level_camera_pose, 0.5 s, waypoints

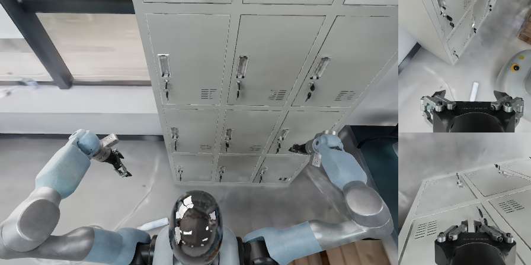R 502 1084 622, -14 89 43, -96 -24 17, 14. L -334 988 477, 26 96 14, 50 -1 -86, 103. Camera 1778, 0 83 56, 100 0 0
R626771406486589543404476517014 L417747369526596514550499414103

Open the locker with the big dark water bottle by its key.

R615769414500593537400500502014
